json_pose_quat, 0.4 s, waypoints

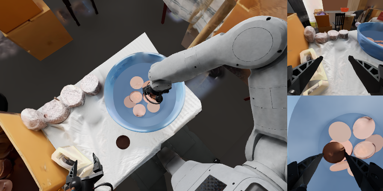R 390 -174 57, 0 -1 -100, 58 82 -1, 70. L 354 296 168, 77 -24 -59, -29 -96 1, 82. Camera 268 23 831, 20 -17 -97, -65 -76 0
{"right": {"position": [0.390, -0.174, 0.057], "rotation": [0.001, 0.304, 0.953, -0.006], "gripper": 0.070}, "left": {"position": [0.354, 0.296, 0.168], "rotation": [0.069, 0.881, -0.129, 0.450], "gripper": 0.082}}

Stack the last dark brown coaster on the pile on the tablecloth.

{"right": {"position": [0.392, -0.171, 0.075], "rotation": [0.003, 0.302, 0.953, -0.002], "gripper": 0.058}}
